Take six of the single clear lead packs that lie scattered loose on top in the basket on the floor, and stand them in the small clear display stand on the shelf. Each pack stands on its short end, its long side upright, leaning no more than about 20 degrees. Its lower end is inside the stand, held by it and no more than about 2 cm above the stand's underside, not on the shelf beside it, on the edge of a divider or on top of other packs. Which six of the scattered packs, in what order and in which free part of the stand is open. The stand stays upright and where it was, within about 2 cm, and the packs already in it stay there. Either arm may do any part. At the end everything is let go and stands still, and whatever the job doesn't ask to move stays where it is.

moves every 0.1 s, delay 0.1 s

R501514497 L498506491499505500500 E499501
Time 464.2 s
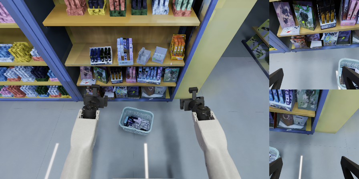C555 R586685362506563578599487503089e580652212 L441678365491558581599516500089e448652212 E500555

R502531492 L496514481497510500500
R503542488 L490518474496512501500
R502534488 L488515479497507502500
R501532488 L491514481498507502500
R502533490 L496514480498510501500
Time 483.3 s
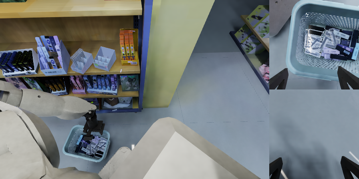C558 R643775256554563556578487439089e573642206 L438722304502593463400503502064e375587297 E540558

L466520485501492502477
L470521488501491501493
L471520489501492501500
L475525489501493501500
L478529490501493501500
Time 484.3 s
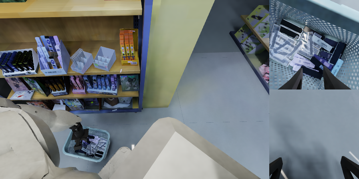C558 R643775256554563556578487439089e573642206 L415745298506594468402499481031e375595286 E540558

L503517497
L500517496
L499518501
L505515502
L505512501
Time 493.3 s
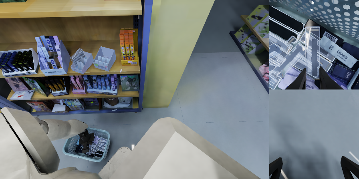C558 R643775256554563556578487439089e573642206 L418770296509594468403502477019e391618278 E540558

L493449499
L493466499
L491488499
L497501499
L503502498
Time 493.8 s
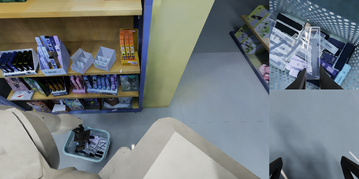C558 R643775256554563556578487439089e573642206 L415754297508594468403500477019e379604282 E540558

L502502499
hold
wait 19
L500479500502502501490
L500457501504504501490
L494443504505507502490
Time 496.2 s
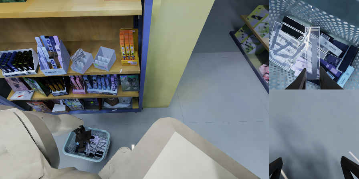C558 R643775256554563556578487439089e573642206 L419750296509595470403502478019e378601283 E540558

L487442512508508504490
L492442517512508504490e490430551
L497440519514509503490e501426562
L497435524517510503490e512420572
L499428532520512503490e524412580
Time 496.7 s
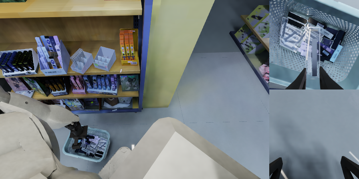C558 R643775256554563556578487439089e573642206 L417729301504598482401501486019e371577297 E540558

L499420535523513503490e535405586
L500433529519511502490e532422570
L500425532521512502490e539416570
L500417536523513502490e545411567
L501430532520510501490e537427551
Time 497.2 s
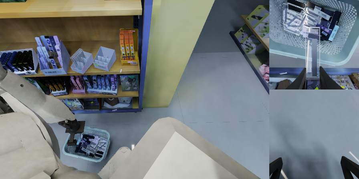C558 R643775256554563556578487439089e573642206 L416713308501600499400501495019e376557315 E540558

L503424538522511500490e540423547
L503418541524512500490e542420542
L502435534519510500490e532437530
L503432535520510499490e534436526
L504430536520510499490e534437521
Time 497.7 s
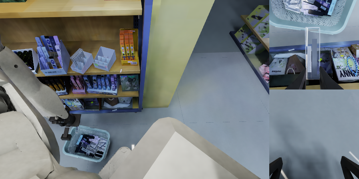C558 R643775256554563556578487439089e573642206 L416692317502598521400500506019e387536328 E540558

L505430537520511498490e534438516
L504430537520511497490e531440509
L504432536520510497490e527443503
L505434534520509497490e521447496
L506440533518509496490
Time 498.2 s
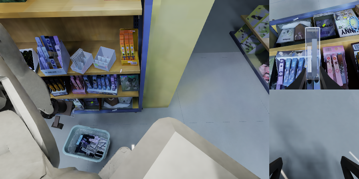C558 R643775256554563556578487439089e573642206 L417663331510587548402500521019e398512332 E540558

L506446530516508496490
L503448528515508497490e498459474
L503448526515508496490e484459459
L507441531517508493490e474457445
L511432538520509492490e471455436
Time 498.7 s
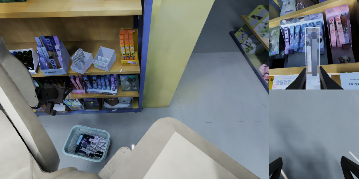C558 R643775256554563556578487439089e573642206 L418642341520575563405499532019e403495327 E540558

L513423545522509492490e473452431
L512435539519508493490e473462436
L515431544519507492490e473464433
L519427549520506492490e473467431
L516438542517505493490e478475443
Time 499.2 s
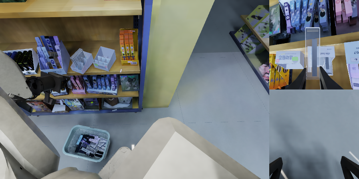C558 R643775256554563556578487439089e573642206 L421626351530563572408500539019e396484313 E540558

L512451532513504495490e483482455
L507466522509502497490e488488468
L504480513506501498490e493494481
L502493504
hold
